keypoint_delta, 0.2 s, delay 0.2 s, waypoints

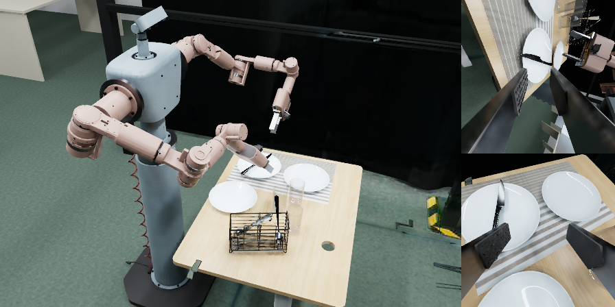R 137 1026 1406, 52 76 39, 69 -10 -72, 82. L 201 1005 1676, -34 55 -76, -24 -83 -50, 30. Camera 1123, 0 56 83, 100 0 0

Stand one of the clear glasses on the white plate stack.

R618418389538493494490513449 L500501501499496497501503502
